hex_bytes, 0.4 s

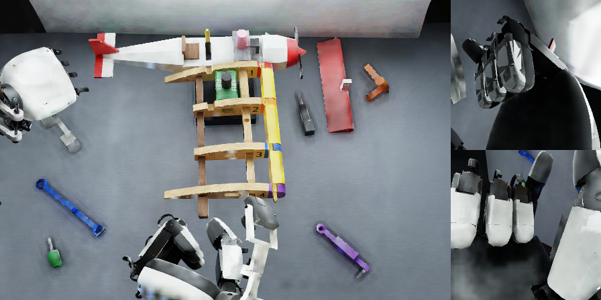R -39 627 190, -1 79 62, 100 1 -1, 25, tips 38 98 69, 40 49 75, 25 72 4, 40 72 -9, 54 69 -26. L -303 697 416, 0 100 -1, 76 1 65, 40, tips 29 -101 71, 31 -38 72, 17 -69 6, 31 -69 -8, 46 -70 -20. Camera 745, 0 90 44, 100 0 0

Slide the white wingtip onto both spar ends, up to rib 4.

800800800800800800B0580080080080080080080080080080080080080080080080A8018B08008008009F9800800800800800800800800800800800800800800800
